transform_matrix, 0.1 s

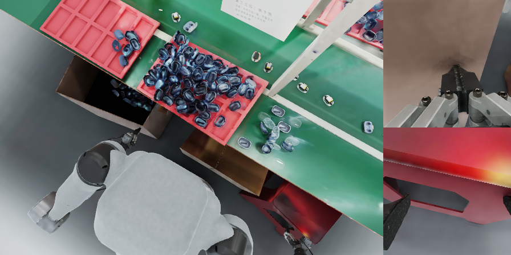R 119 -698 437, 53 0 -85, 0 -100 0, 100. L 153 357 476, 85 0 -53, 0 -100 0, 0. Camera 118 -21 1765, 15 9 -98, 52 -85 0
right matrix: 0.851 -0.005 0.526 0.119 -0.005 -1.000 -0.001 -0.698 0.526 -0.002 -0.851 0.437; gripper: 0.100
left matrix: 0.534 -0.001 0.845 0.153 0.000 -1.000 -0.002 0.357 0.845 0.001 -0.534 0.476; gripper: 0.000

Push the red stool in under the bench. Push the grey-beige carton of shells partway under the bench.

right matrix: 0.845 -0.004 0.534 0.152 -0.003 -1.000 -0.002 -0.703 0.534 0.000 -0.845 0.439
left matrix: 0.532 -0.003 0.847 0.162 -0.002 -1.000 -0.003 0.357 0.847 0.000 -0.532 0.485
